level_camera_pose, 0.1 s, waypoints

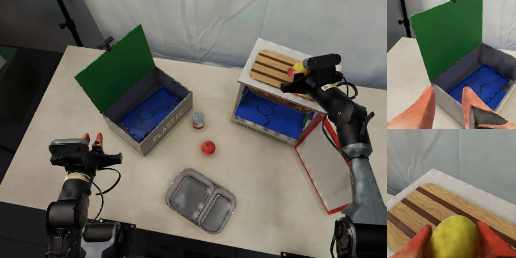R 297 637 482, -20 45 87, 98 0 22, 41. L -259 657 282, -3 39 92, 100 1 2, 25. Camera 970, 0 90 43, 100 0 0
R574659371480545587598500522041 L435664320497539592600501502025

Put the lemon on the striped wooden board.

R579653361479544588597500523036 L435664321497539592600501502026
